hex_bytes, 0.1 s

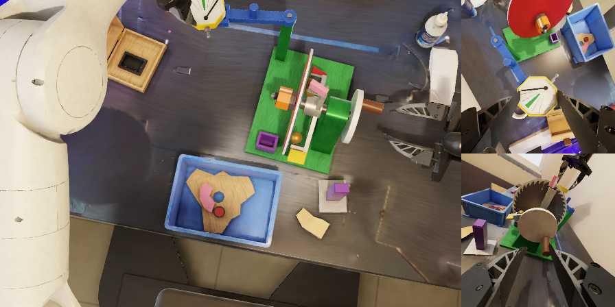R 277 933 276, -84 41 37, 19 -41 89, 45. L -42 836 447, 13 99 -10, -59 -1 -81, 66. Camera 1068, 0 97 23, 100 0 0

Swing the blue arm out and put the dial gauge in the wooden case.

81777480B8767B38736F27E08477FA8307F1735B07
